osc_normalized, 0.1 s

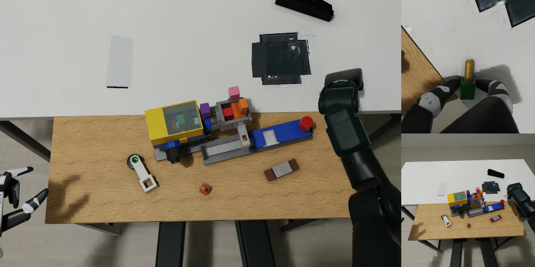R 589 -291 10, -4 -16 -99, 92 -38 3, 17, tips 7 76 187, 23 116 185, 7 87 132, -14 98 127, -34 112 121. L 323 351 228, 56 -83 1, 71 48 52, 42, tips 10 96 186, 0 142 196, 15 94 146, 37 102 140, 57 114 131. Camera 180 39 1017, 29 0 -96, 1 -100 0

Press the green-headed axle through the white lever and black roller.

[-0.009, 0.007, 0.054, 0.043, -0.012, 0.048, 1.00, 0.000, 0.000, 0.000, 0.000, 0.000, 0.000, 0.000, 0.000, 0.000, 0.000, 0.000, 0.000, 0.000, 0.000, 0.000, 0.005, -0.028, -0.005, -0.080, 0.071, -0.028, 0.26, 0.000, 0.000, 0.000, 0.000, 0.000, 0.000, 0.000, 0.000, 0.000, 0.000, 0.000, 0.000, 0.000, 0.000, 0.000]
